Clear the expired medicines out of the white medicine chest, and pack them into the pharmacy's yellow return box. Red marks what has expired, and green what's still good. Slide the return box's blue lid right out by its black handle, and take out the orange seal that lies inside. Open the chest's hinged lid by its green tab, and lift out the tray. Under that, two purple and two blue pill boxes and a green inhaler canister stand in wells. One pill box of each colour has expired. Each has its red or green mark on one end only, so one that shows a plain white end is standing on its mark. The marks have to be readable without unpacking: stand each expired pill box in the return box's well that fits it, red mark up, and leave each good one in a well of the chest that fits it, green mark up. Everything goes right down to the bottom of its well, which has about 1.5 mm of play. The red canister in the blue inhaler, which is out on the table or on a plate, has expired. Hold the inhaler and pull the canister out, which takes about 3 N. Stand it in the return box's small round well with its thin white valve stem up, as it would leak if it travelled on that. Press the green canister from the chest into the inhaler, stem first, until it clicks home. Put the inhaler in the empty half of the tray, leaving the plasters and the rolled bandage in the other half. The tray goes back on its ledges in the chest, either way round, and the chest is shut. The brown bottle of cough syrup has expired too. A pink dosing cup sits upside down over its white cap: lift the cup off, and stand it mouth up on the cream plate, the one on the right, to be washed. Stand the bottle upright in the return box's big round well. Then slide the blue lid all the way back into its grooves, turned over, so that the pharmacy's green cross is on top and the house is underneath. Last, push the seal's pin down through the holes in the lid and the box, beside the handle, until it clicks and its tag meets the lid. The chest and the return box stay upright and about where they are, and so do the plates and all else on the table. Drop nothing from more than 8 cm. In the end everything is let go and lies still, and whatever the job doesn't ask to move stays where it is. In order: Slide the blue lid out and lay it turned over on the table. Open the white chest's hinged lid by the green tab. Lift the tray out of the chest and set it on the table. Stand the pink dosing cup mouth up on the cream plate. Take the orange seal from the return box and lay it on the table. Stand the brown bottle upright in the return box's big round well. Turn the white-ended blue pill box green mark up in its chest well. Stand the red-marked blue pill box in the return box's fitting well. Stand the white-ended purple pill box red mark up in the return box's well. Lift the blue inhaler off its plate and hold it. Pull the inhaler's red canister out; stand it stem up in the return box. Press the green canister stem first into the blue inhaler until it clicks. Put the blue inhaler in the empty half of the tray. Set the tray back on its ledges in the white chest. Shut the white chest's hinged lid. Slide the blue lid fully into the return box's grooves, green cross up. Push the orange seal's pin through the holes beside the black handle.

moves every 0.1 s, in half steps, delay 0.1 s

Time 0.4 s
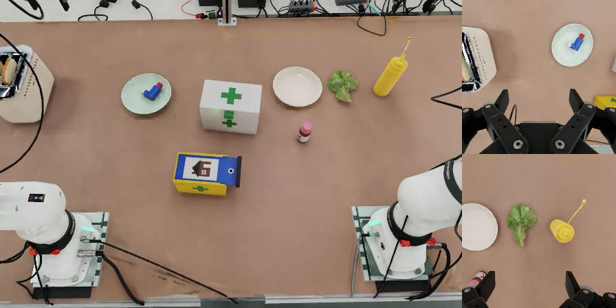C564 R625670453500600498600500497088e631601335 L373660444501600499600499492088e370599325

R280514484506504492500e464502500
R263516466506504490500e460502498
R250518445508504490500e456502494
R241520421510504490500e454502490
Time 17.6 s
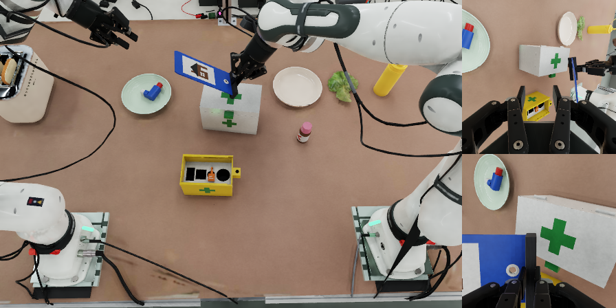C564 R502705417442580484581559502014e606606339 L432679431573569498569427498044e372598317

R491468486502506544490 L586518460505496466500
R493470488502506544490 L584518462503496466500
R492470490504506544490 L586520464503496466500
R492470494504506542490 L584522468503496466500
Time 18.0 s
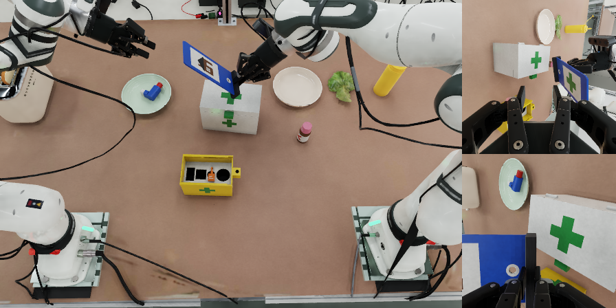C564 R504703416429569485569572501014e610605338 L444682426583556499556417499044e373598317

R492470494504506542490 L585526470503496466500
R492468496504506542490 L587530474504498464500
R490466494502506542490 L587532478501498466500
R492462494502506544490 L589534480501498466500
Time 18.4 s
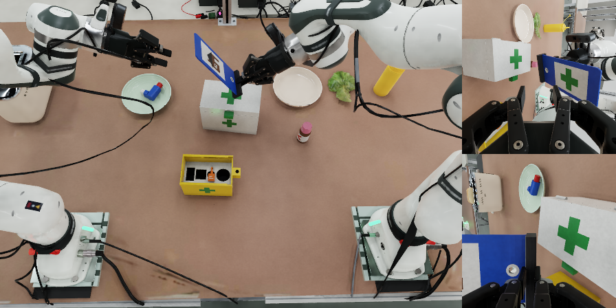C564 R506703415416553489554584499014e613604337 L459686421593538501538407499044e375599321

R492460494502506546490 L591532478502498464500
R494458496504506546490 L589530476502500464500
R496458498504506546490 L589528474500500462500
R496458502504508546490 L589526476500500462500
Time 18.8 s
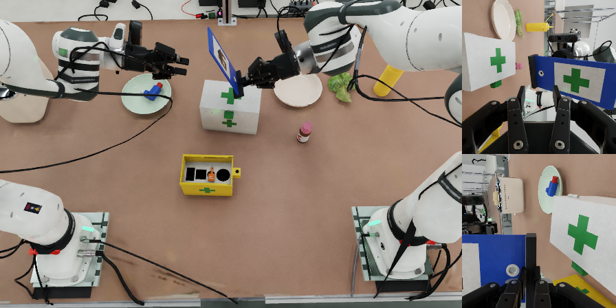C564 R507702414408538491539592499014e614603338 L471690418597523501523403500044e377601327

R496458506504508544490 L585524478500500462500
R494464510505506532490 L561518487501500474500
R491468512505508532490 L552512492503498478500
R489468514504508534490 L550502500503498482500
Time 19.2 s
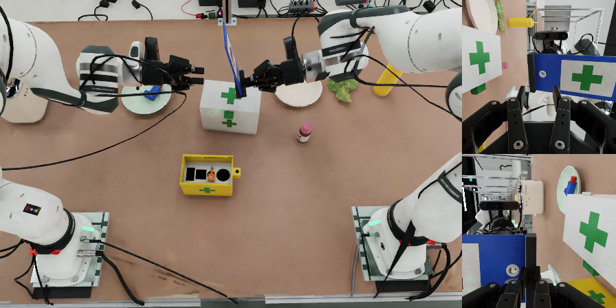C564 R509699412403522493522597498014e615604339 L481695414600508501508400501044e381604336

R489470514504508534490 L552496500503498482500
R491476518505508532490 L552496500503500484500
R491480522503508526490 L546496504503500488500
R489482524503506522490 L540496508502500492500
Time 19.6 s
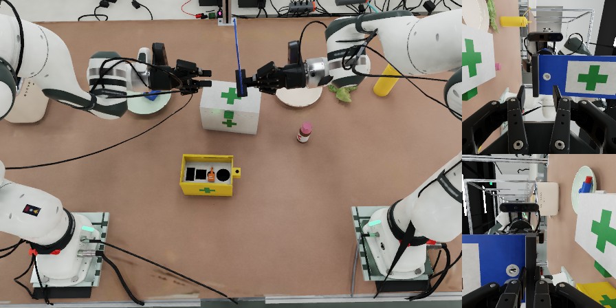C564 R510697411401512495512599498014e615604340 L487696413600503501503400502044e383605339

R487482523503506520490 L534494509502498494500
R487482523503506518490 L532492509504498494500
R487482523505508518490 L532494507504498494500
R487482523505508518490 L532496507
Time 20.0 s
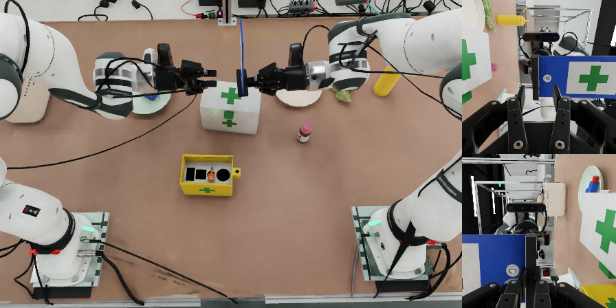C564 R510697411400507496507600498014e614605341 L490695413600501500501400501044e384606341

R487482523503506516490 L528498507
R487484523503506514490 L524498509
R487486525503506512490 L518500509
R487486525504506510490 L514498509
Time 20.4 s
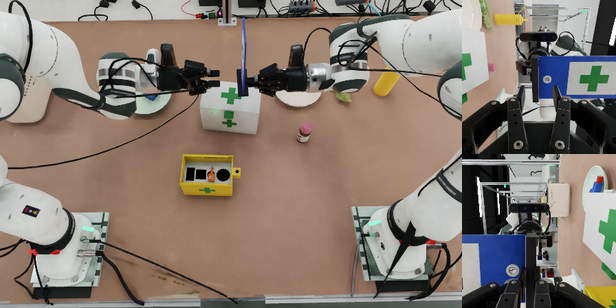C564 R510697411400504496504600498014e614605342 L492695413600500500500400501044e384607341

R487486525504506510490 L512498509
R487488521504504508490 L512498509
R489494518 L512500507
R489496512 L508502504
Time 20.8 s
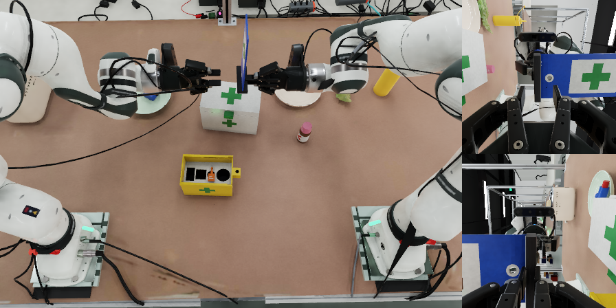C564 R510695413400500499500600500014e613605343 L493695413600499501499400500044e385607342

R492498508 L506502504
R494500502
hold
hold
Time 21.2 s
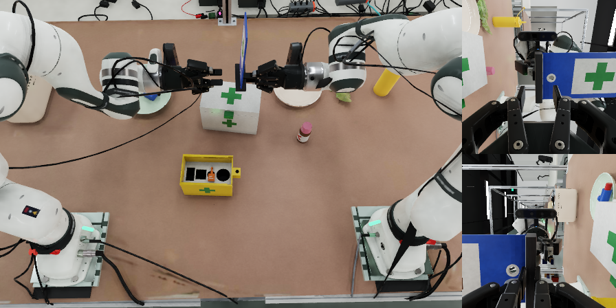C564 R509695414400500498500600500014e612606344 L494695414600499501499400500044e385607342

hold
hold
L516500499500500502500
L534500499500500504500
L550498500
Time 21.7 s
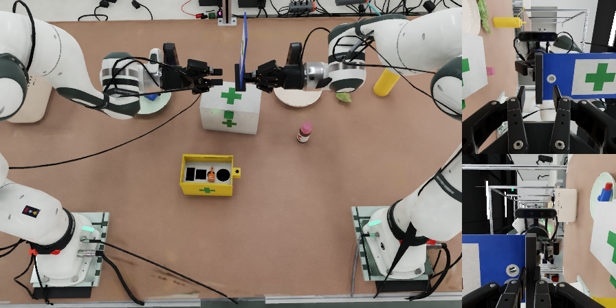C564 R509695414400500498500600500014e612606344 L496695414600501502501400499045e386607342

L558498501500500504500
L556500502
L550502504
L532504505
